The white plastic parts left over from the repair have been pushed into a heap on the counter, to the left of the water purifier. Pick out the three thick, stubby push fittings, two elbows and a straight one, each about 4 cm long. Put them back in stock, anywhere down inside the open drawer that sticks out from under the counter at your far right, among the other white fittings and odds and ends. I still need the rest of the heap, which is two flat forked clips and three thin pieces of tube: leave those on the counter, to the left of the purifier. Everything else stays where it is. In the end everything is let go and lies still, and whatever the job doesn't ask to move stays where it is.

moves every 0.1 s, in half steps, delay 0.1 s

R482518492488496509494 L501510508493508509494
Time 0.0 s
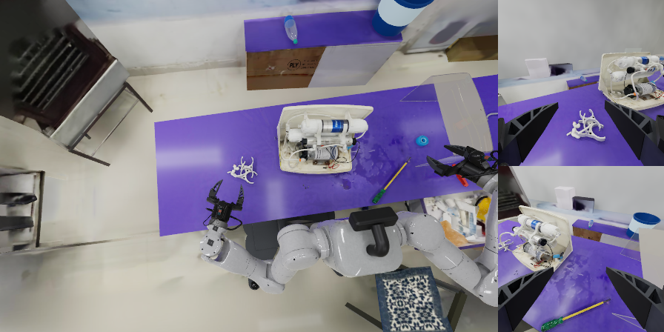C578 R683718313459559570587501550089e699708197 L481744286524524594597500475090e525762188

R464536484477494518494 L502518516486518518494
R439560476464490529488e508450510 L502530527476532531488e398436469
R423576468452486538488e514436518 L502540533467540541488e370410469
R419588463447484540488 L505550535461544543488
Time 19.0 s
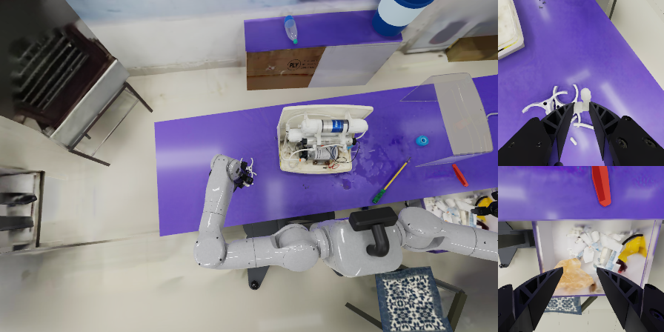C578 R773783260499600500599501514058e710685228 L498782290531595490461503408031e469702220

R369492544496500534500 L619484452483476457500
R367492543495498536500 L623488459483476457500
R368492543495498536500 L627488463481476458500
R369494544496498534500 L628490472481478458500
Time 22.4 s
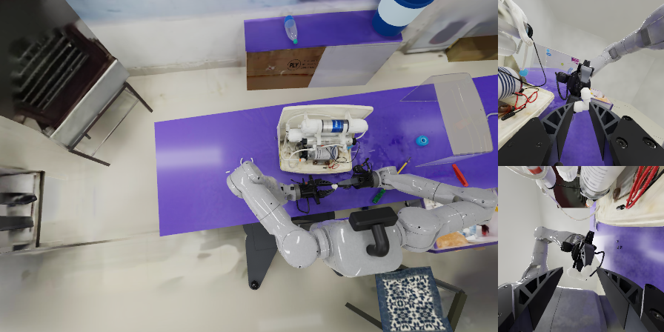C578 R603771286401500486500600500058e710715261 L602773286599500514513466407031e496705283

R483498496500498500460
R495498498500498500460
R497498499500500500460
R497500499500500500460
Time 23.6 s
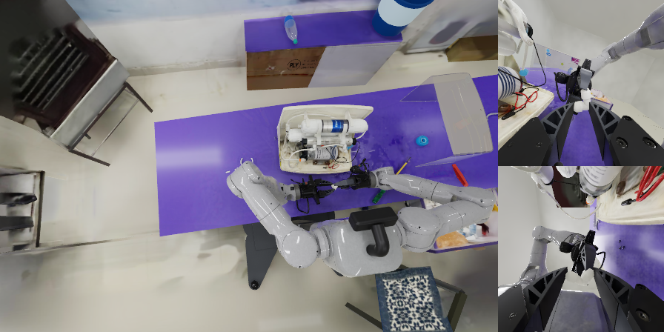C578 R599770285401500485500600500043e709717262 L602773286599500514513466407034e496705283

L499500498500500500508
hold
hold
hold
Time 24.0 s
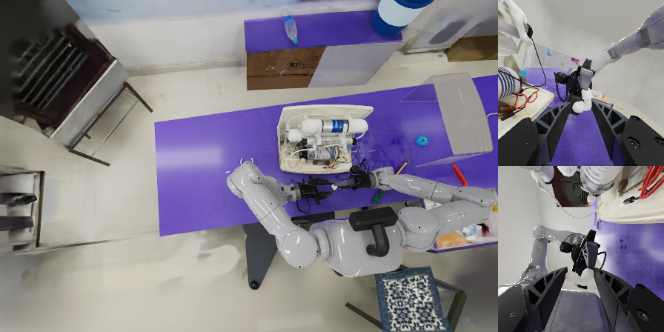C578 R599770285401500485500600500043e709717262 L602773286599500514513466407044e496705283

R528502506501500497490 L473500498
R556502511 L448500492
R595510519504502481490 L410506490502504521500e419452418
R622516521507502467490 L384510487505508541500e409410387
R637514526507502463490 L369496499510506548500
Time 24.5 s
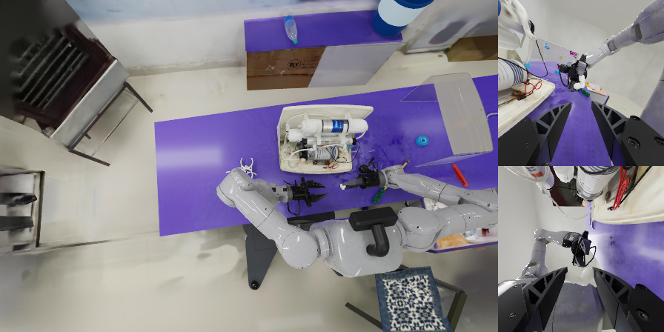C578 R613772287402508484508600500043e711710257 L589775281599511509513466407044e487698272

R639512526507502463490 L368496498511508551500
R640512523509502462490 L369494506513512555500e487382396
R640512518507502458490 L368496513512514558500e510388410
R641510510507504458490 L369492534514514557478
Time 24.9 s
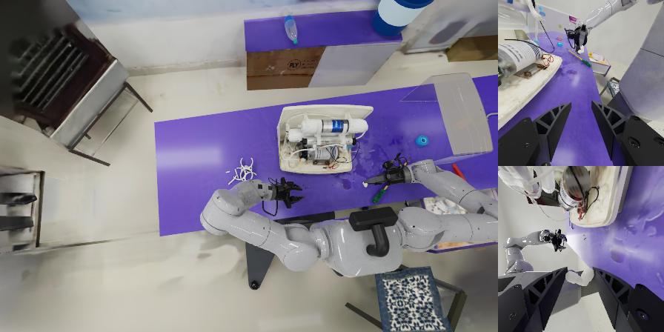C578 R641775290408535485535594505043e713698246 L562777278588548502515476404044e480675253

R643508503508502460490 L367496539512516560478
R640508491507502463490 L370500553512516560488e547428482
R638508485507502463490 L373500560510514558500e538450492
R641508477505502464490 L383496573510514552500
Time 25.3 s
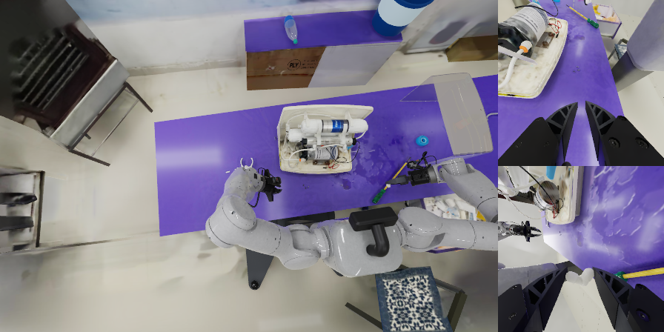C578 R670777289421560487559580509043e712690238 L535778286560580498512488402023e489658247

R640506474506502466490e487454488 L386496576508514553500
R637508466505502468490e486456492 L389500578506514554500
R637506460503502469490 L390500577506514554500e536490544
R636506458504502466490 L401514571505514552500e528506549
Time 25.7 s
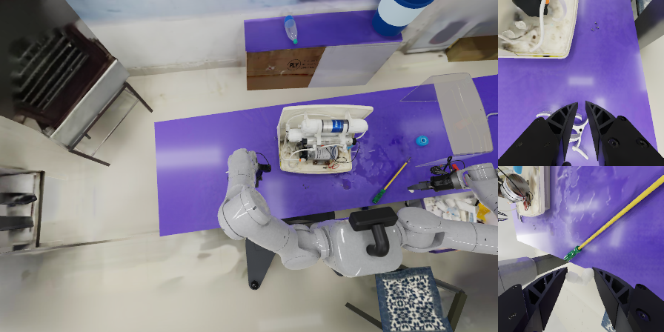C578 R698779283437577491576563512043e710682234 L511778301525597498506497400023e497652253

R637506455505502464490 L414528566505514547500
R636506453505502464490 L452544538501508525500
R636506453503502463490 L485552510498502507500
R636506453503502463490 L496534500
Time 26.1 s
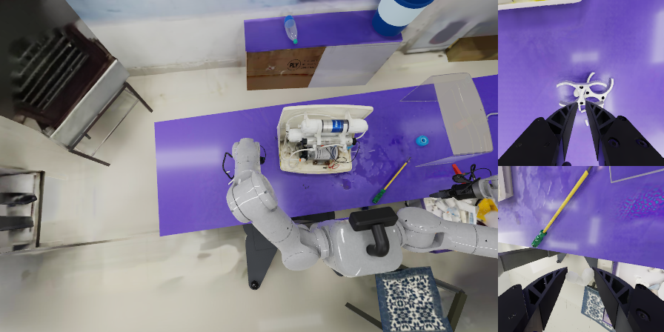C578 R726780274459591494590541514043e708678231 L497784312500600500499500400023e501654262

R635504454505502464490 L499512498e490510502
R634504452505502464490 Le492504495
R634504452505502464490
R633514455505502464490
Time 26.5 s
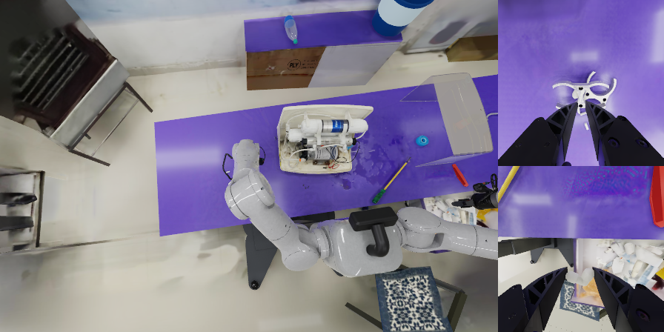C578 R754782265485599498598515515043e708678229 L496787312500600500500500400023e500657264

R631526456504502462490
R598564464504500460490
R569594473506500459490
R522590489505498474490
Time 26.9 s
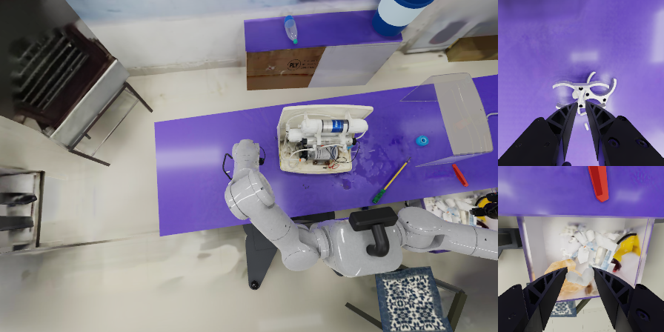C578 R778787257512599501598488514043e709682228 L497787312500600500500500400023e500657264

R500568494501500487490
R494534500
R494512500
hold
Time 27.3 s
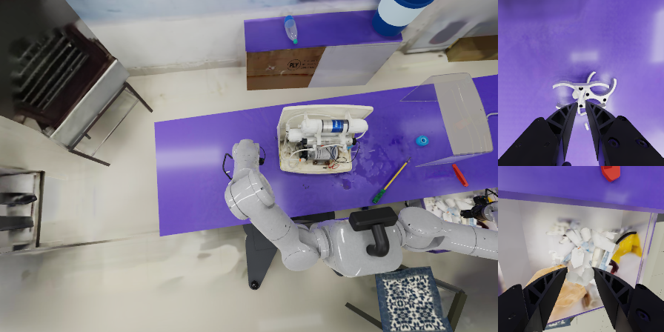C578 R781801256525597503596475514043e711687229 L497787312500600500499500400023e500657264

hold
R501528502500500500504 L501514502
R501556502 L503530501
R496588501 L503538497
R499604498 L503538497
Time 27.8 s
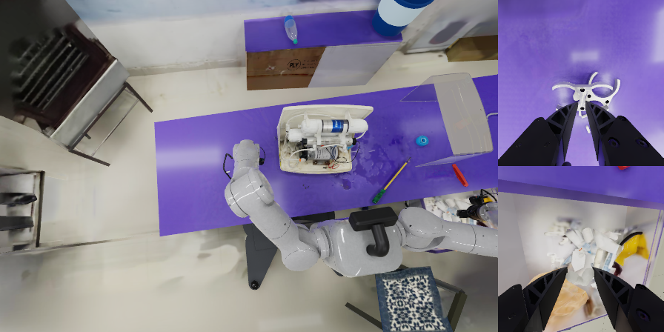C578 R781809256525597504596474514043e712692233 L497790312499600500499500400023e500659266

R497612499 L501530497
R501612497 L501524497
R502592495 L499514498499502498494
R505570492492494497500 L499506498500502500494e490506497
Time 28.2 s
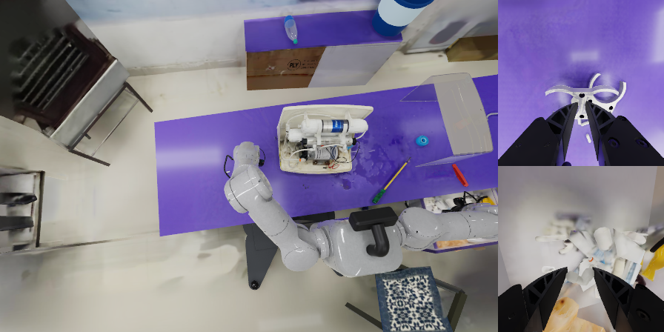C578 R780831258524597506596475511043e713708249 L497795312500600500499500400021e499662268

R503552486492494497500 L500502500500500500489
R498544490494494500500 L506500498499500498490
R499524496498498501514 L502484499499500498493
R499510498497498499513 L502466499500500500494
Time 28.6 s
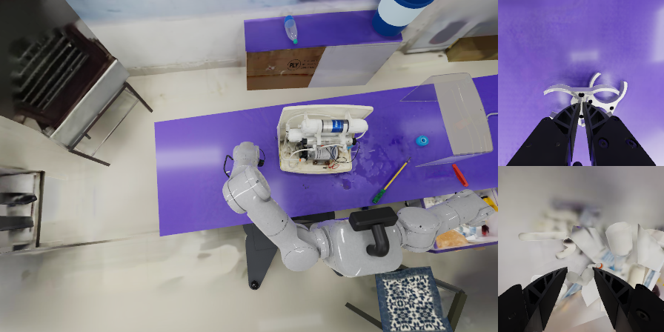C578 R781840256525597504596474513043e709721260 L497796312500600500499500400011e498663268

R502480499499500498508 L500450500502500499495
R500462500 L500444500500500500495
R506436500 L499464503501500502504
R500450500 L501488504e496496489
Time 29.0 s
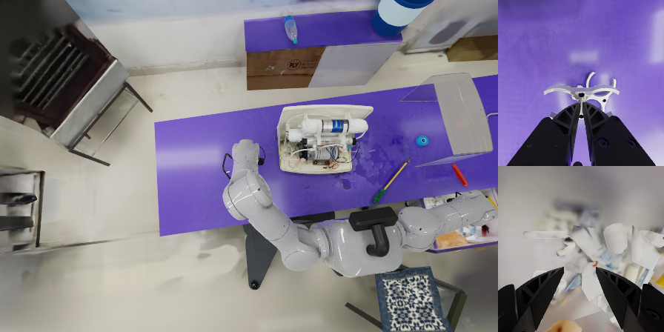C578 R781836256526597502595474516055e710716257 L497787312500600499499499400011e499658263

R493452503507506502500 Le492502495
R493460509
R503426514509504501500
R499396509
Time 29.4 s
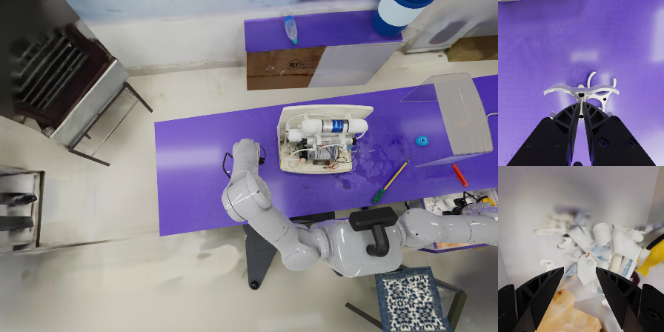C578 R780826255525597502596475515055e713703241 L497786312499600500499500400011e498657262

R505380509506502498500
R503388507
R500416506
R501440504
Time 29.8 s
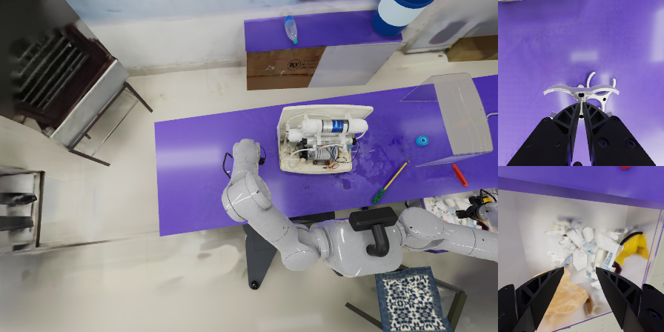C578 R781804256526597503596474515055e711691227 L497786312499600500498500400011e498657262

R499472503
R500490500
hold
hold
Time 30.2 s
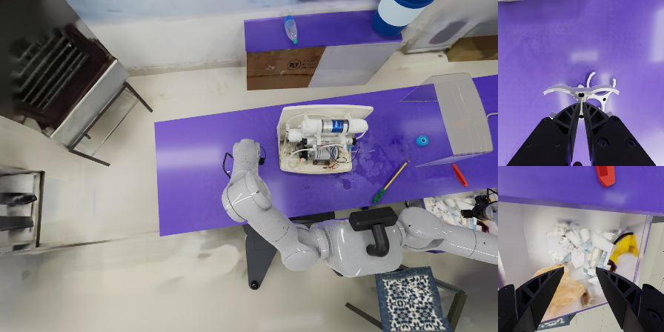C578 R781799256526597504595474514055e710688224 L497786312499600500498500400011e498658263

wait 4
L483502517500500504500
L464502535500498511500
L440504562500498522500
L427508578500500528500
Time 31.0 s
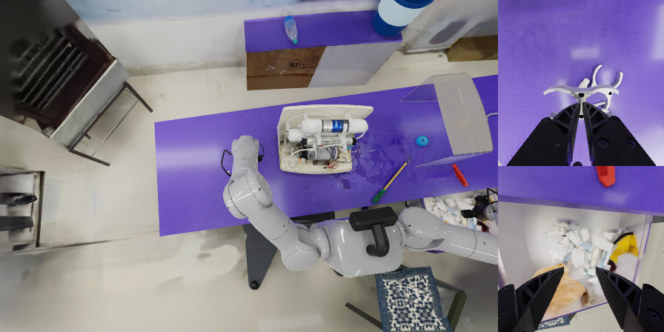C578 R781799256526597504595474514055e710687224 L492786317494600500500500400011e499659266

L439522569499500524500
L452536549498500518500e507552546
L475554523499500509500e493552533
L493564505
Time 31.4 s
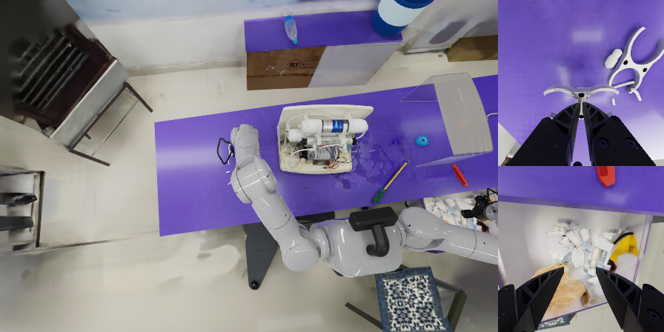C578 R781799256526597504595474514055e710687224 L480790330479598500500500400011e503667276

L500552496
L499536498
L498518501500500500514
L500508500500500500513
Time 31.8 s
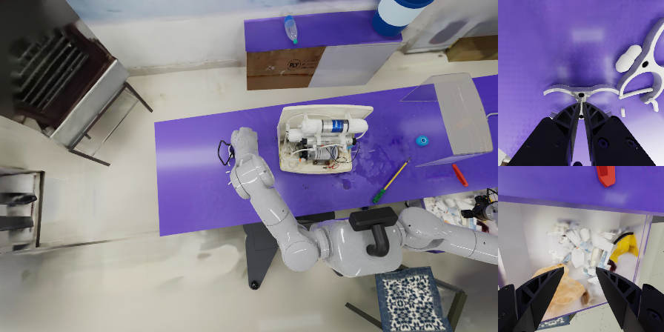C578 R781799256526597504595474514055e710687224 L480799329479598499500499400013e502673279

L501502502500500500508
hold
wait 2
L501482502499508496500
L501462502497518493500
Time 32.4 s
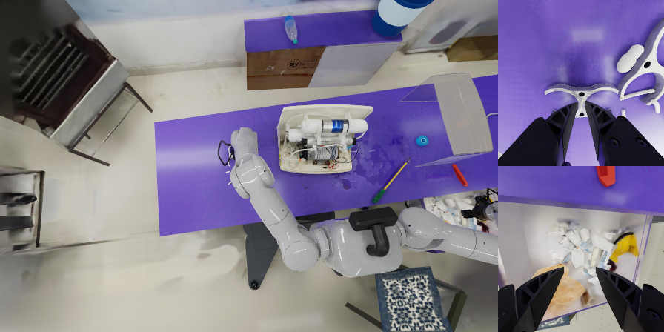C578 R781799256526597504595474514055e710687224 L480799329479598499500499400023e502674279

L514456486499528487500
L533462468498536484500e475460452
L556478446497542482500
L574490437498544479500
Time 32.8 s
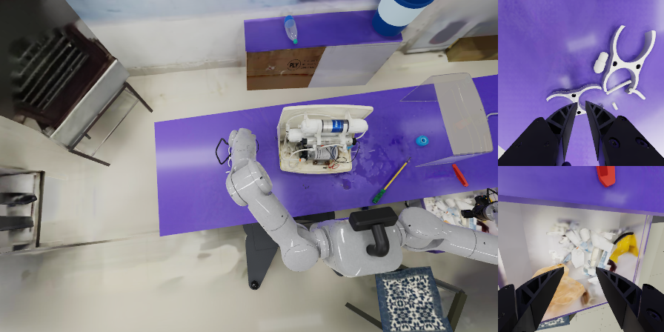C578 R781799256526597504595474514055e710687224 L484793326487599500479497402023e500668273

L564496443495534482500
L543496462498524488500
L519498484500512494500e486498482
L506498493e487502490
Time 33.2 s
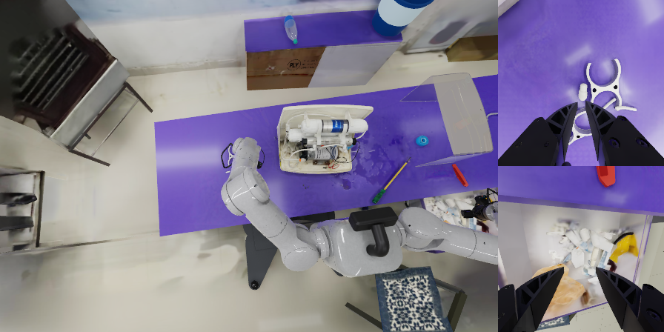C578 R781799256526597504595474514055e710687224 L496792315499600500453499412023e497663267

hold
hold
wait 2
L498514501501508502500
L497530499500516500500
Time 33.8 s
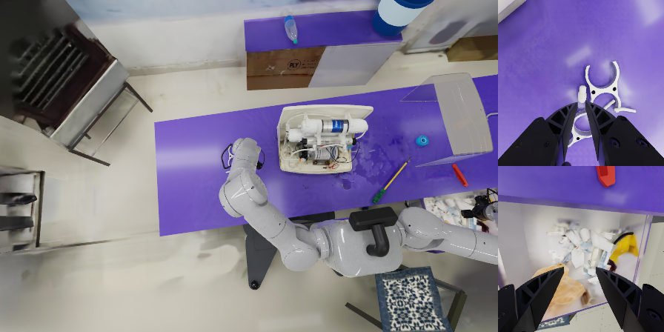C578 R781799256526597504595474514055e710687224 L497792315500600500452500412023e495663266

L500540496499512498500
L501540497500506500500
L501532497
L501524497
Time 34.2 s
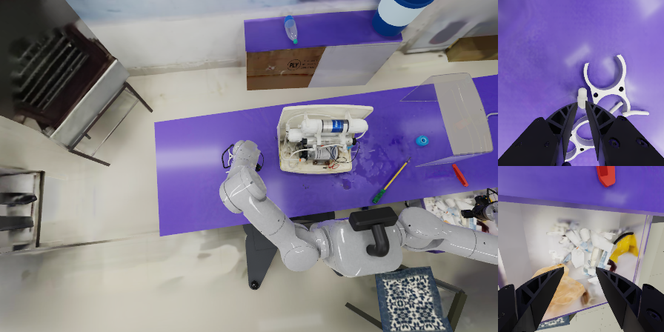C578 R781799256526597504595474514055e710687224 L496798315500600500446500416023e495667269

L500512500500500500494
L500506500500500500494
L500502500500500500489
L500502500500500500494
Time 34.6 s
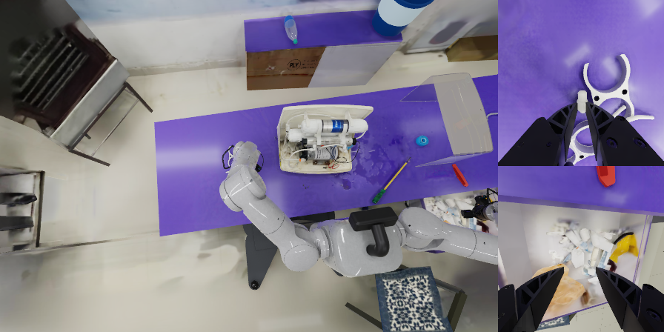C578 R781799256526597504595474514055e710687224 L497801315500600500446500416020e495668270

L500502500500500500489
L500502500500500500494
L500502500500500500494
L500484500500500500494
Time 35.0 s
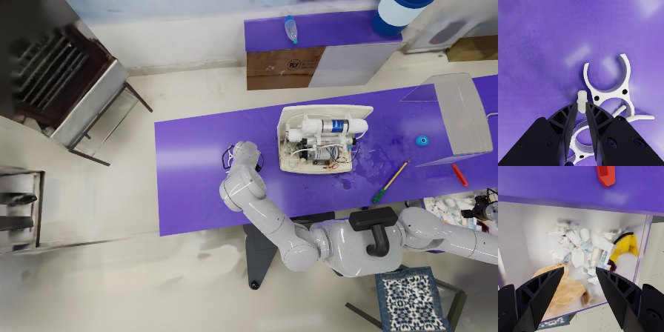C578 R781799256526597504595474514055e710687224 L497801315500600500446500416020e495668269

L500466500500500500504
L500450500
L500444500e490474463
L501464502e488486475
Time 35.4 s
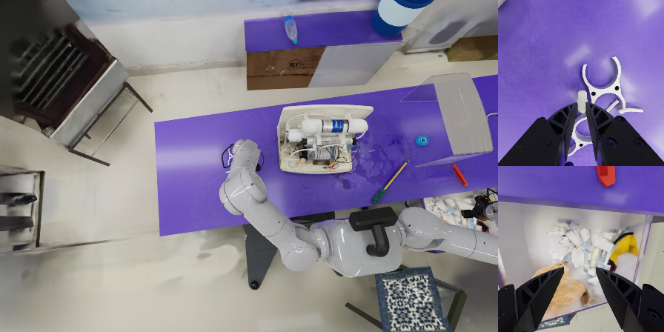C578 R781799256526597504595474514055e710687224 L496794314500600500446500416020e495665267

L504486505
hold
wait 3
R498476501499500509500 L523494482505506492508
R496452500498500516500 L547488467512510480500
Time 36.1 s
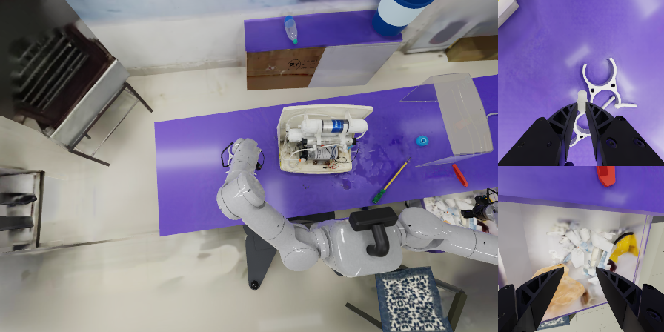C578 R780798256524597503596476515055e710687224 L497791314501600501445501417020e493663262

R474424510497502525495 L576478442519514467500
R442412522495502536495 L597470428525518460500
R416436537495500536495 L614466424529520454500e434524358
R396468541496500534495 L619464430531520452500e443538363
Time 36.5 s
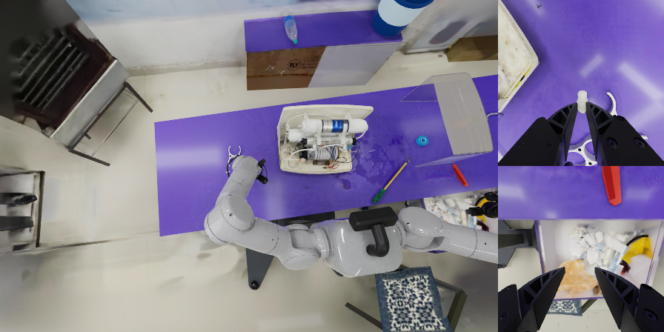C578 R770784259501600500599499514050e709682226 L514787301525596513438526426020e485662245

R376488546497498536495 L628464442532520449500
R377492543496498534495 L628464448532520451500
R376494544496498534495 L632468457532522449500
R376494544496500534495 L634470463530522450500
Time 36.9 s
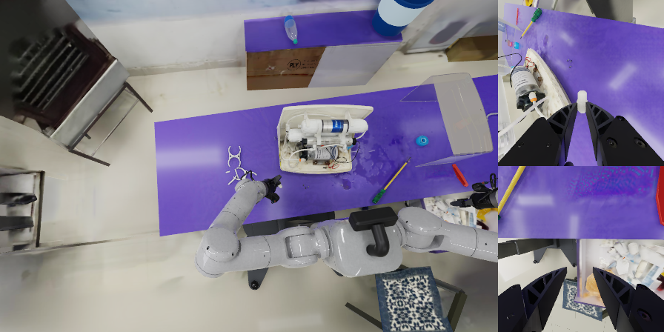C578 R745781267476597496596524514044e708679227 L540780289560576526443563447020e476671225

R374496545496498534495 L636474475530522450500
R373496543497498536495 L642476484529522448500
R373496543497498536495 L644478500527522449500
R373496543494498534495 L644476511527520449500
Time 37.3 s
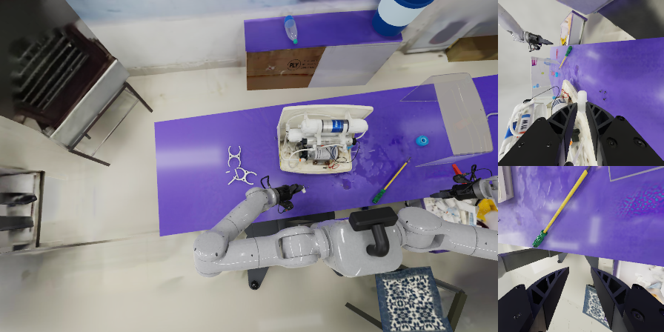C578 R719779276453588493587548512037e709680230 L568775284586544526463589473020e471698220

R371494544495498536500 L638474528527516449500
R370494542497498536500 L634474536528516451500
R371494537497498536500 L602478536522512463500
R369494534497498536500 L573482527513508473500
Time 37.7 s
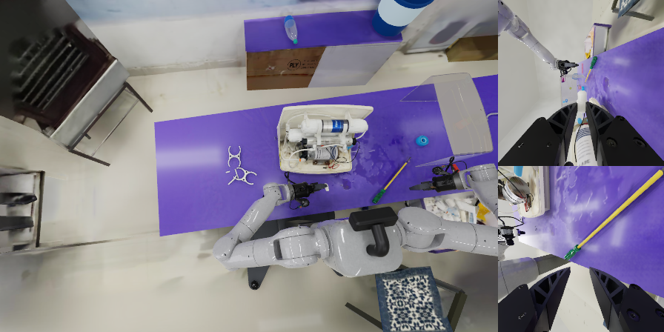C578 R693778284432573490572569510033e711685234 L595771287598509517491600495020e482743215

R368494525495498536500e507524534 L536492514508504486500
R368492519495498536500e506524536 L511498506
R370492512494498534500
R368490508494498534500 Le487490511
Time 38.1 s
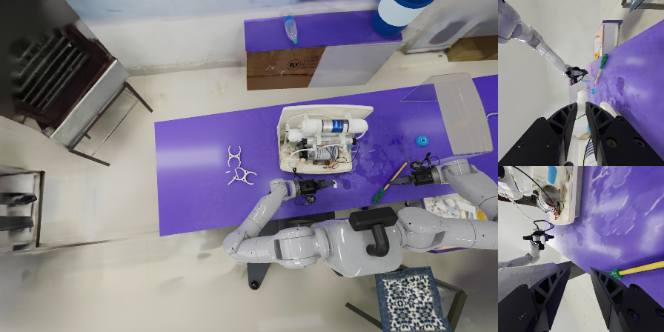C578 R666776290416552488552585508033e712691240 L602769290599500515500600500020e489753218

R366490503495498536500 Le485488512
R365488501495498536500 L497504499
R367488494495498536500
R367488489495498536500
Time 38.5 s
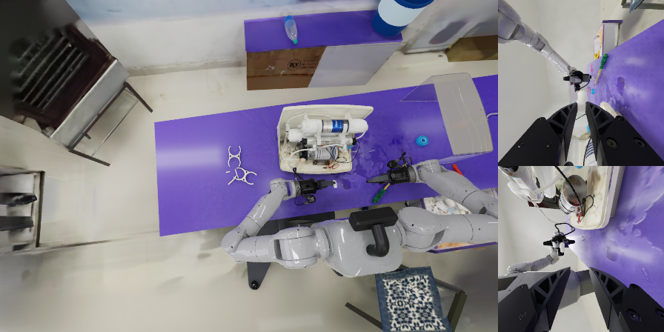C578 R639773291405529487528596504033e713699248 L602769290599500515500600501020e488752220

R373488483494498534500
R378488479493498533500
R408492484494498524500 Le489490511
R437494488496498517500 Le489490511
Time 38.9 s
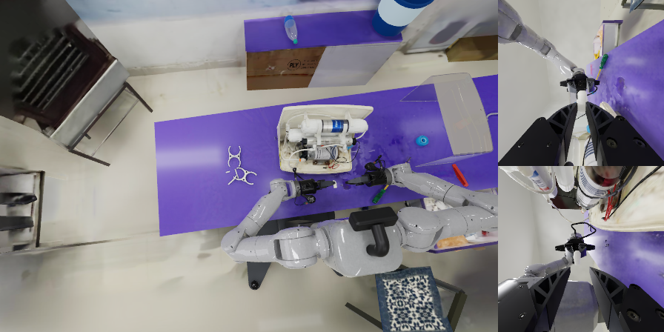C578 R614771289401505486505600501033e712709256 L602770290599500515500600500020e488751220

R470498495498500507500
R490500495
hold
hold
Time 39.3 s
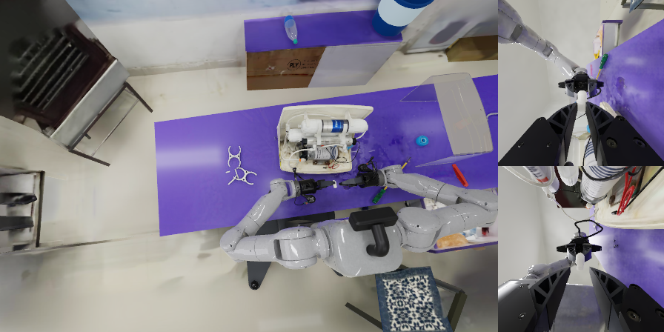C578 R608770288401500485500600500033e711713259 L602770290599500515500600500020e487750221

hold
hold
hold
R485500499
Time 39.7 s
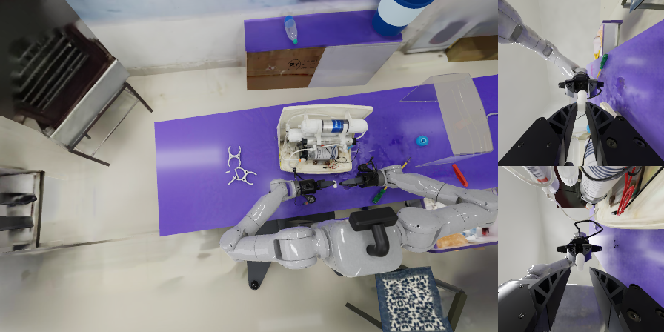C578 R608770288401500486500600500033e711714260 L602770290599500515500600500020e487750221

R467500498
R461498494
R466498494
R468498495
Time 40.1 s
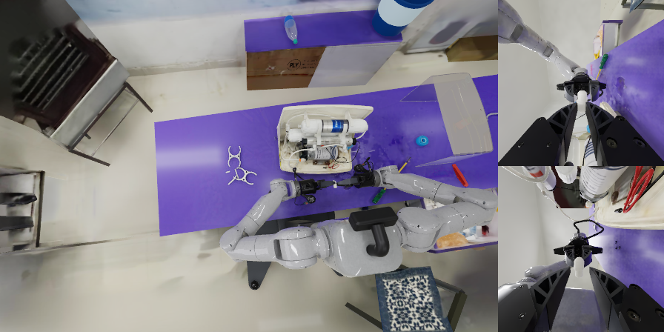C578 R603771287401501486501600500033e710715261 L602770290599500515500600500020e487750221

R470498495
R481496496501498502467
R494496500501498502467
R498500501500500500481
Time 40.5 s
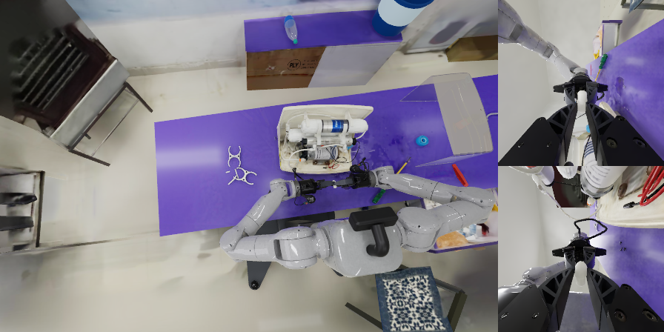C578 R598770286401500486500600500020e709717262 L602770290599500515500600500020e487750221

R500500500500500500481
R500500500500500500482
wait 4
L502498499500500500514
L502498499500500500514
L500502500500500500508
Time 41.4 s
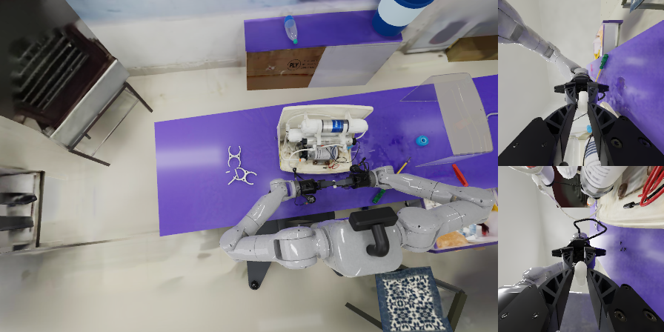C578 R598770287401500486500600500020e709717262 L602769290599500515500600500029e486750221

L498506501
L498506501
hold
R525502503 L475502497
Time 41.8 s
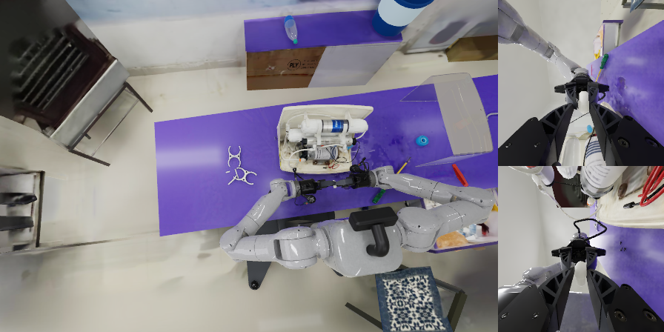C578 R598770287401500486500600500020e709717262 L602769290599499515501600500033e486749221

R550502506501500497490 L450502494
R590510516502502482490 L418506489
R617514519504500471490 L400508485
R632514526507502467490 L413512487
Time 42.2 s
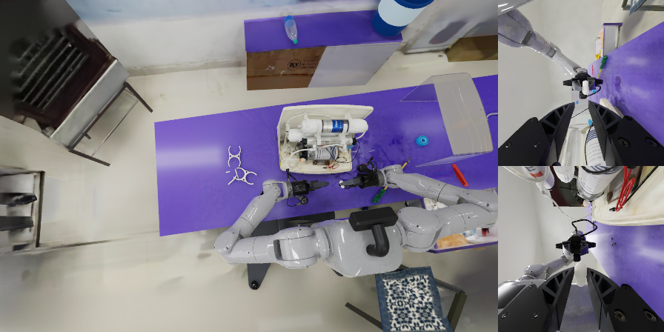C578 R611771287402507484507600500020e711711258 L590768288599498514502600501033e481743219

R634512525509504467490 L436510490
R635512523507504463490 L467506493
R636512518506502461490 L489506498
R637510509507502463490
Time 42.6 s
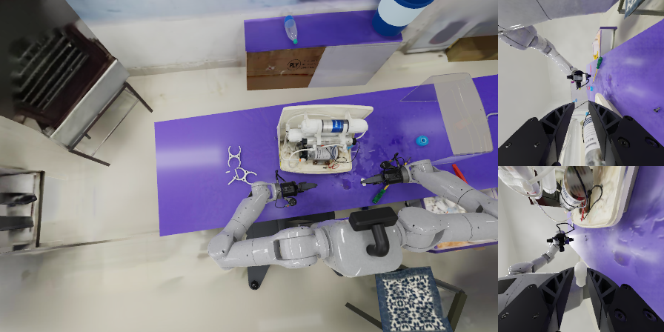C578 R638774290407533485532595504020e713699247 L580770287599499515501600500033e476734217

R636508503507502463490 Le494488507
R635508495507502463490 Le492488507
R635508488508504465490
R636508479507504467490
